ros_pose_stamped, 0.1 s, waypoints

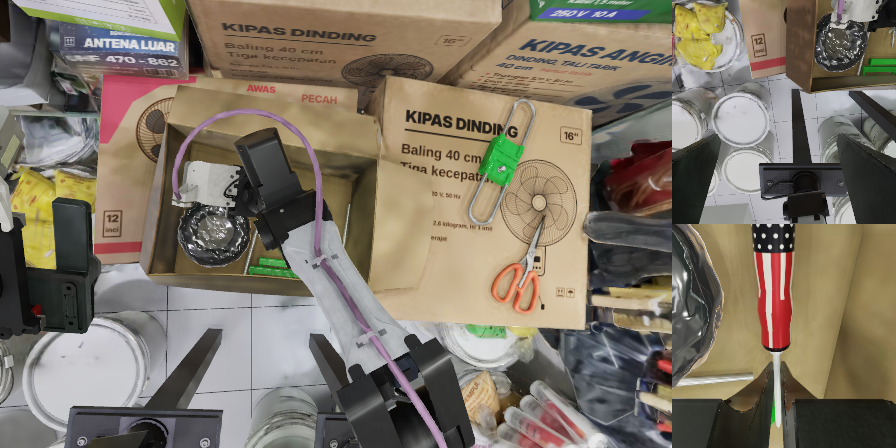R 415 62 -8, 27 42 -87, 96 -6 27, 5. L 274 232 313, 47 1 -88, -2 -100 -3, 87. Camera 292 37 701, 10 -16 -98, 9 -98 17
right_pose: {position: {x: 0.4148, y: 0.0617, z: -0.0078}, orientation: {x: -0.683, y: -0.683, z: -0.253, w: 0.055}}
right_gripper: {position: 0.0045}
left_pose: {position: {x: 0.2740, y: 0.2318, z: 0.3134}, orientation: {x: -0.970, y: 0.014, z: -0.244, w: 0.010}}
left_gripper: {position: 0.0870}

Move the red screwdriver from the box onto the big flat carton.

right_pose: {position: {x: 0.4057, y: 0.0509, z: 0.0522}, orientation: {x: -0.680, y: -0.685, z: -0.256, w: 0.055}}
right_gripper: {position: 0.0000}
